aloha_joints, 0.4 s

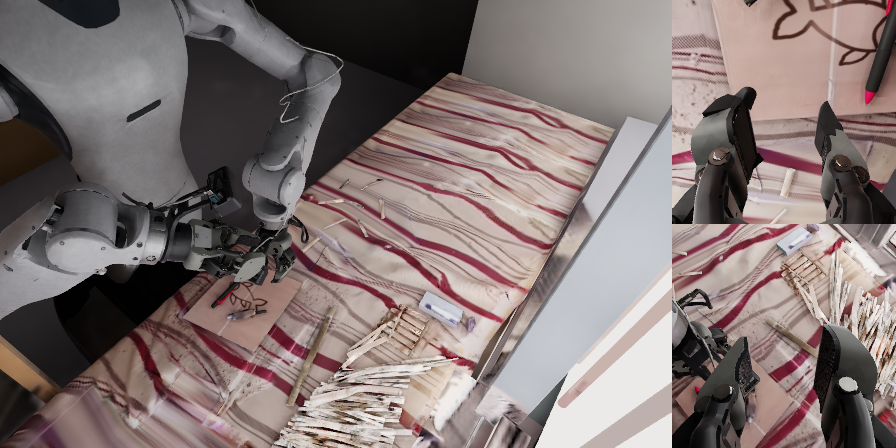R joints -65 -58 67 -128 -40 -7 66, 404 -37 315, 49 71 -51, 81 -59 -3, 45. L joints 43 -58 -20 -105 43 -17 -77, 304 65 71, 2 -19 -98, -99 -16 1, 39. Camera 773 -302 859, -42 53 -74, 78 62 0
[0.750, -1.004, -0.348, -1.835, 0.756, -0.295, -1.345, 0.32, -1.134, -1.004, 1.178, -2.241, -0.696, -0.120, 1.147, 0.38]

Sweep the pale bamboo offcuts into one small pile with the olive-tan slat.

[0.629, -1.045, -0.341, -1.630, 0.689, -0.363, -1.339, 0.33, -1.134, -1.004, 1.178, -2.241, -0.696, -0.120, 1.147, 0.38]
